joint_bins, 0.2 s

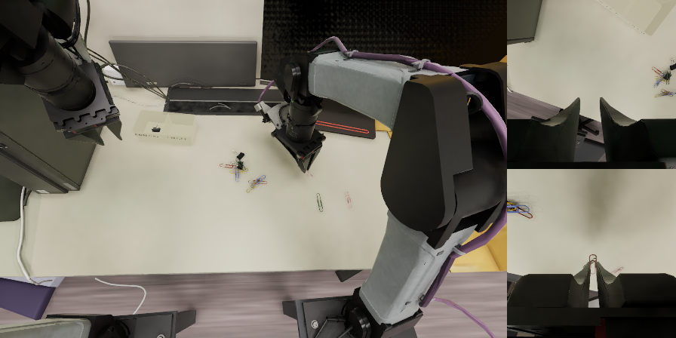R joints 14 116 88 -65 2 -20, 327 -171 60, -5 -6 -100, 56 -83 2, 8. L joints -6 90 90 -70 -11 -26, 321 215 213, 36 15 -92, 38 -93 -1, 27. Camera 57 -5 544, 48 -8 -87, -7 -100 5

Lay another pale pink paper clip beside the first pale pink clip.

113 116 112 133 128 131 10 128 128 128 128 128 128 76
